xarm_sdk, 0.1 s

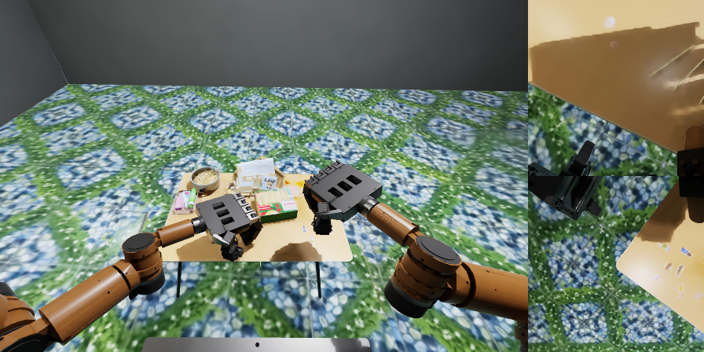R 567 -170 146, 0 0 -100, -100 9 0, 25, tips -96 -79 144, -87 -102 145, -63 -118 143, -37 -90 43, -19 -109 35. L 561 47 10, -12 -8 -99, 92 -37 -9, 32, tips -96 78 145, -91 108 145, -70 127 140, -37 90 43, -18 109 35. Base. Camera 94 -3 701, 76 -1 -65, 0 -100 2
right.set_servo_cartesian([566.8, -169.6, 145.8, 179.9, -0.1, -95.4])
right.set_gripper_position(144)
right.move_thumb(-95.7, -79.2, 143.6)
right.move_index(-87.0, -102.2, 144.6)
right.move_middle(-62.7, -118.2, 142.8)
right.move_ring(-37.3, -90.5, 42.9)
right.move_little(-18.9, -109.1, 35.1)
left.set_servo_cartesian([560.9, 47.2, 10.0, -175.1, 6.9, 68.6])
left.set_gripper_position(181)
left.move_thumb(-96.0, 78.3, 144.8)
left.move_index(-91.0, 107.7, 144.6)
left.move_middle(-69.5, 126.6, 140.0)
left.move_ring(-36.8, 90.5, 43.1)
left.move_little(-18.3, 109.2, 35.0)
base.move(0.0, 0.0, 0.0)

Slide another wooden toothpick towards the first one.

right.set_servo_cartesian([566.9, -169.6, 146.0, 179.9, -0.1, -95.5])
right.set_gripper_position(143)
right.move_thumb(-95.5, -79.0, 143.8)
right.move_index(-86.7, -101.7, 144.4)
right.move_middle(-62.9, -118.5, 142.9)
right.move_ring(-37.6, -90.7, 42.3)
right.move_little(-19.2, -109.3, 34.4)
left.set_servo_cartesian([560.6, 47.5, 9.2, -175.1, 6.8, 68.6])
left.set_gripper_position(179)
left.move_thumb(-95.6, 78.5, 144.5)
left.move_index(-91.4, 107.8, 143.5)
left.move_middle(-70.0, 126.8, 138.9)
left.move_ring(-36.9, 90.6, 42.9)
left.move_little(-18.6, 109.4, 34.4)
base.move(-0.3, 0.0, 0.0)
